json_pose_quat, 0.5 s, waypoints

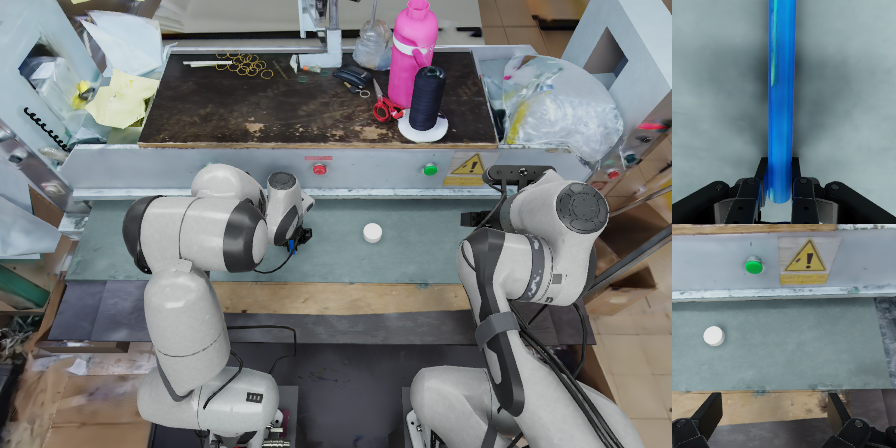R 352 -312 445, 47 -1 -88, -2 -100 -1, 88. L 496 170 54, 0 4 -100, 13 -99 -4, 21. Camera -108 -1 1203, 51 2 -86, 1 -100 -2
{"right": {"position": [0.352, -0.312, 0.445], "rotation": [0.000, 0.970, -0.012, 0.244], "gripper": 0.088}, "left": {"position": [0.496, 0.170, 0.054], "rotation": [0.019, -0.998, -0.066, -0.001], "gripper": 0.021}}

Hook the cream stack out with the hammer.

{"left": {"position": [0.485, 0.162, 0.067], "rotation": [0.006, -0.992, -0.127, -0.025], "gripper": 0.000}}
